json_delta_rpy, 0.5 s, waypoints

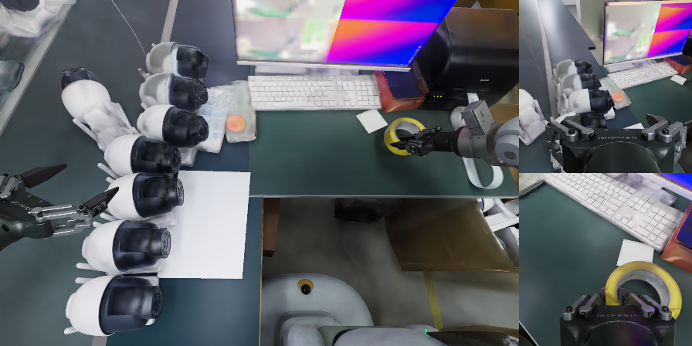R 519 -202 72, 44 38 -81, 66 -75 0, 21. L 298 454 362, 74 -34 -58, -39 -92 5, 102. Camera 146 191 749, 38 0 -93, 0 -100 0

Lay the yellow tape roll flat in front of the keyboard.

{"right": {"position": {"x": -48.2, "y": 134.5, "z": 4.2}, "rotation": {"roll": 0.5, "pitch": -0.4, "yaw": 8.9}, "grip": 0.00}}
